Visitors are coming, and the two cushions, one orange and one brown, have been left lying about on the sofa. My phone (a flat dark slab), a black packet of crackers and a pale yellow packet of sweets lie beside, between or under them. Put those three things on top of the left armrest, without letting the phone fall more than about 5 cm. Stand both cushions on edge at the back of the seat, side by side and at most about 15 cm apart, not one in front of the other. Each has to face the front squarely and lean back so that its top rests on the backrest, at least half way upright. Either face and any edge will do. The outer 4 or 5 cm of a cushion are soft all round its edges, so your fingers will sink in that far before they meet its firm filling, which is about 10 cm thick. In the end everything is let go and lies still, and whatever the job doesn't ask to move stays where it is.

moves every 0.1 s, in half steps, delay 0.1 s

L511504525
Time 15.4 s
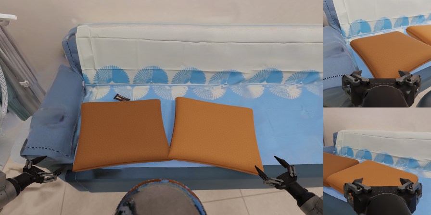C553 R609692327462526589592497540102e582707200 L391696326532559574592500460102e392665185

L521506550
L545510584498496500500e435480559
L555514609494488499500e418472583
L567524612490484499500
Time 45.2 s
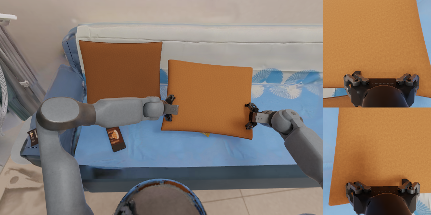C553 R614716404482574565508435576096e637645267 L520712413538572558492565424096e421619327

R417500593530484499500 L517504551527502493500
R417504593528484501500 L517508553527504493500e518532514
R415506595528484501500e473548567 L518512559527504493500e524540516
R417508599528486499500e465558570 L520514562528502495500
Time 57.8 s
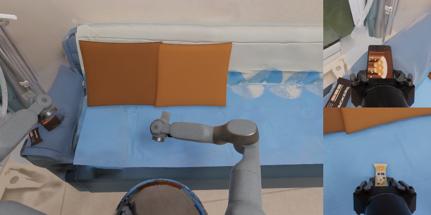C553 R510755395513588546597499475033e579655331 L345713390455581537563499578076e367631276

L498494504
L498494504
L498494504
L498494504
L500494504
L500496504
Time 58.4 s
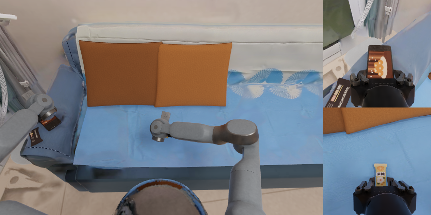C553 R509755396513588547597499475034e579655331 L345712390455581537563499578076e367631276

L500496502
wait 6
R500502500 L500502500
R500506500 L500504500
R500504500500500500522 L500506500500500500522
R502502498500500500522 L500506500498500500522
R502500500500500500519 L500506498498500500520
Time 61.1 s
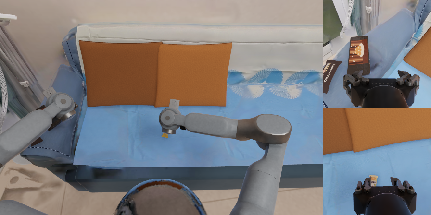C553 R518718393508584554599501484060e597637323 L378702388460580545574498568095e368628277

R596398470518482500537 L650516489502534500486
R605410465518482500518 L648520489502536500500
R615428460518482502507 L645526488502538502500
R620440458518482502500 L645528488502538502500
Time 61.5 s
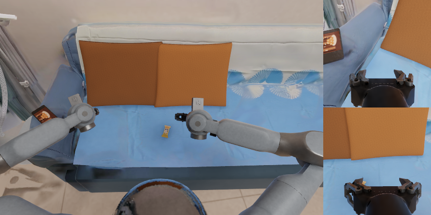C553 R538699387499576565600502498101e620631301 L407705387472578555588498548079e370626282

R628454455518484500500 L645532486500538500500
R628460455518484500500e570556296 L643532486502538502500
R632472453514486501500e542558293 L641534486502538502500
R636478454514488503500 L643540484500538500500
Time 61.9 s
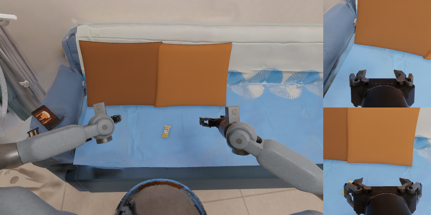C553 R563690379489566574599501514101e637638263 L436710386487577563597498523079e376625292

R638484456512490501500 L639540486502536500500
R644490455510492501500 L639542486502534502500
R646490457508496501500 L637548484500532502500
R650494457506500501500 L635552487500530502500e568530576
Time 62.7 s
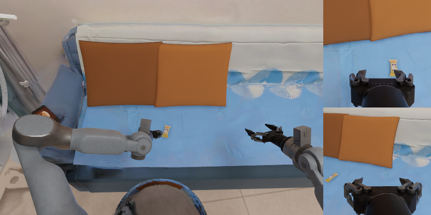C553 R609685363479557579597500525101e632639214 L492729382515574565598499479079e402633321

R502500500 L566590493
Re500474502 L532580497
Re500474502 L506546501
R504502498 L502518498e515500507
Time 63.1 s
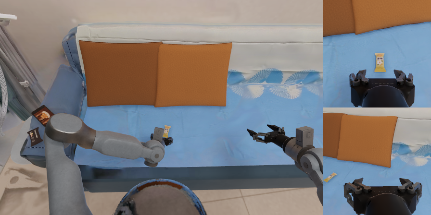C553 R610685363479557579597500525101e632637214 L505744381517574565597499475079e415642328

Le508492503
hold
hold
hold
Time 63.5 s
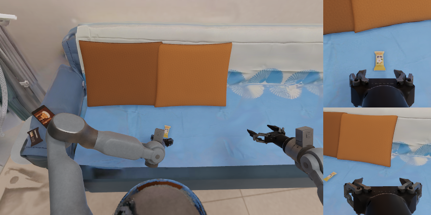C553 R610685363480557579597500525101e632635214 L505745381517574564597499475079e416643329

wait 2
L503502514
L507504527
L509508547
L514512559e529498511
L510520555e531500511
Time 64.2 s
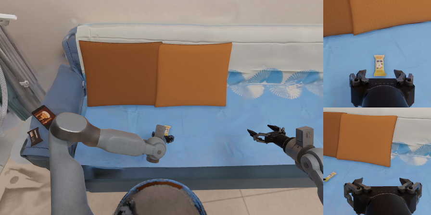C553 R610685363480557579597500525101e632635214 L507747389518575564597498475079e419643330

L505520546
L499530526
L499540508
L498538500
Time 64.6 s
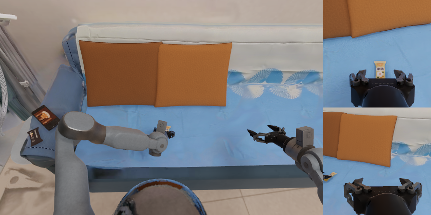C553 R610685363480557579597500525101e632635214 L508752396517574565597499475079e423644332

L500528500
L500518500e517500504
L500512500e517494504
L498504502500500502460
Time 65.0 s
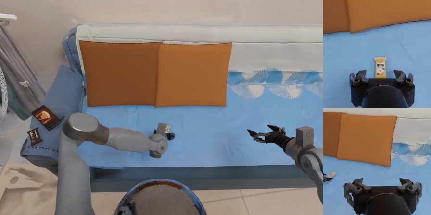C553 R610685363480557579597500525101e632635214 L508756395517575564597499475079e425646332

L498500502500498502460
L500500500500500500460
L500500500500500500460
L498500500500500500463
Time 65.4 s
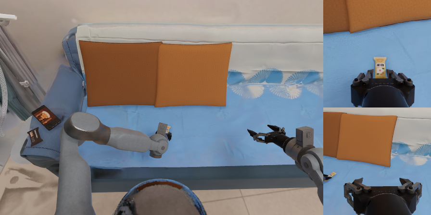C553 R610685363480557579597500525101e632635214 L508756395517575564597499476035e426645332

L496500500500500500467
L498500500500500500467
L498500500500500500467
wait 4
L494470501
L490442501
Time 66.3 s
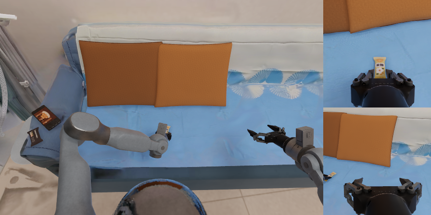C553 R610685363480557579597500525101e632635214 L508756395517575564597499476034e425644332

L471398509502496500490
L453374509502494500490
L427372517504492498490
L409388519502492498490
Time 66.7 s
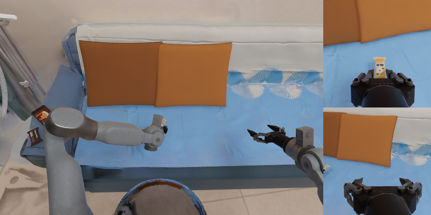C553 R610685363480557579597500525101e632635214 L500736397514575565598500479034e416633328

L389410519500488500490
L386418523502488500490
L378434524502488500490e413482432
L368442525500486500490e416494428
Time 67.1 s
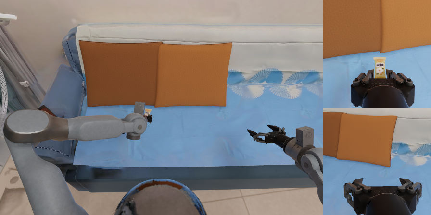C553 R610685363480557579597500525101e632635214 L477718401509574566599500486034e398622316

L366450525500484498490
L368452529502484498490
L360462530502482500490
L356466530502482500490
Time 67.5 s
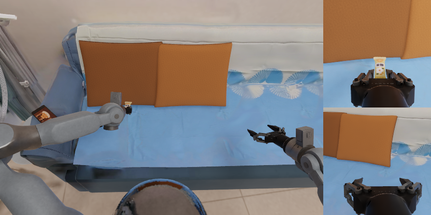C553 R610685363480557579597500525101e632635214 L449709406503575567600499497034e384621302

L356470528500482500490
L354474531500482500490
L355476533502484500490
L348480531502482500490
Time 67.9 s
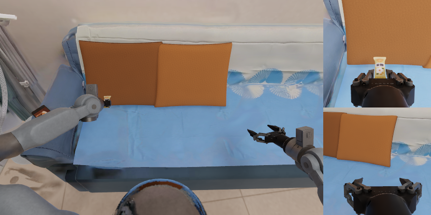C553 R610685363480557579597500525101e632635214 L417703412495574567600499509034e375623290

L348484529500482500490
L350486529500484500490
L348490529502484500490
L346494527500484502490
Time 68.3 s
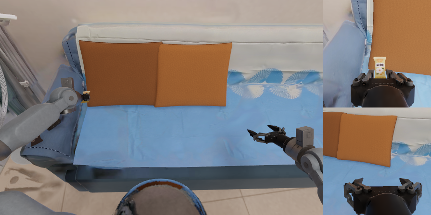C553 R610685363480557579597500525101e632635214 L392700417489574566598499518034e372624285

L346504527500486502490
L346510527500488500490
L348524523498490500490
L348532525500492502490e520502540
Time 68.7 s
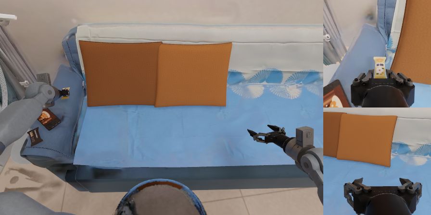C553 R610685363480557579597500525101e632635214 L363701423485574565597498525034e372626286

L387548515498494502490e520504540
L420554506498494504490
L468544503
L488534499
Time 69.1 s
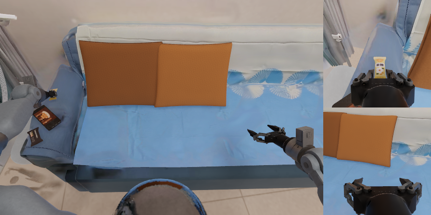C553 R610685363480557579597500525101e632635214 L343710426482574565596499528034e375628292

L500518502
L502514500
L502506502e507490509
L502504500e507490507
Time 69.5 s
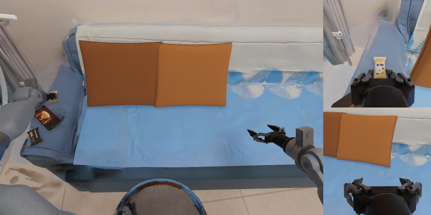C553 R610685363480557579597500525101e632635214 L343713426482574565596498528034e375628293

hold
hold
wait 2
L500500502500500500522
L500500502500500500522
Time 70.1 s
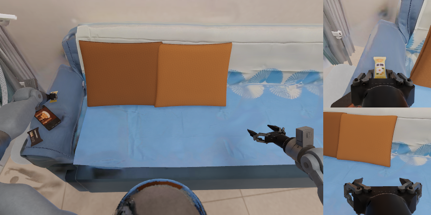C553 R610685363480557579597500525101e632635214 L343713426482574565596499528034e376627294

L500500502500500500519
L502502500500500500506
L502502500
hold
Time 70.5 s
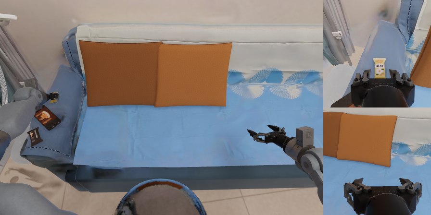C553 R610685363480557579597500525101e632635214 L343713426482574565596499528054e376627294

hold
L500490500
L500476500
L500450500500502502500
L502434496501504506500
L510402479503508508500
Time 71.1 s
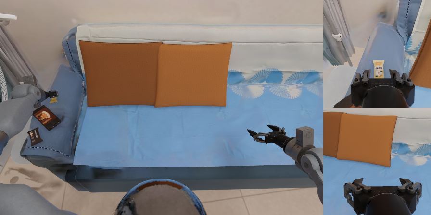C553 R610685363480557579597500525101e632635214 L343707426482574565596501527054e375625291

L524382461503514510500e479444430
L542384438507516507500e470454400
L558404418507518507500
L568438397504518504540
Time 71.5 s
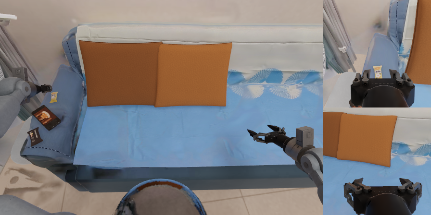C553 R610685363480557579597500525101e632635214 L348685416482571568598507518054e371617276

L580450392506518501540
L581468387508518499537
L579480384508518499518
L576498372508514495507e520454359
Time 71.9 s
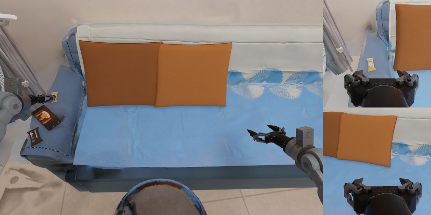C553 R610685363480557579597500525101e632635214 L361676393489568572599508507101e366618247

L584506357507514493500e554390352
L576520336505510491500e579368345
L563538327503504488500e588392353
L546542373499500490500
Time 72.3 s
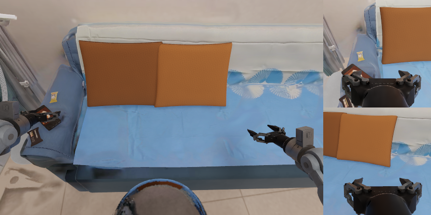C553 R610685363480557579597500525101e632635214 L375678366498564577600503500102e374604225

L538530418499498492500
L520514460
L509506487
hold
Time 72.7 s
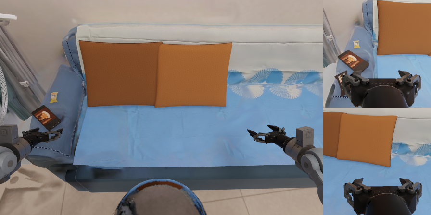C553 R610685363480557579597500525101e632635214 L380682356499564577600499501102e382598214

hold
hold
hold
hold
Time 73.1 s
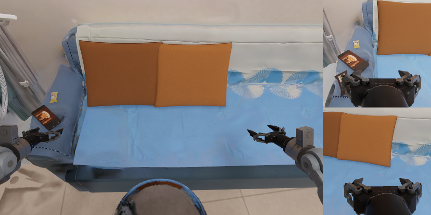C553 R610685363480557579597500525101e632635214 L380681356499564577600499501102e382598214

hold
hold
hold
hold
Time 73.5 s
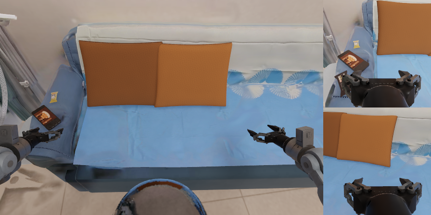C553 R610685363480557579597500525101e632635214 L380681356500564577600499501102e382598214

hold
hold
hold
hold
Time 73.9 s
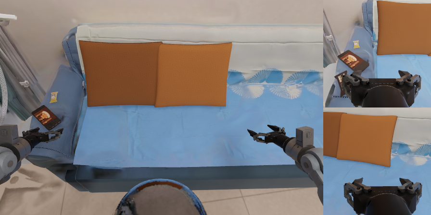C553 R610685363480557579597500525101e632635214 L380681356500564577600499501102e382598214

done
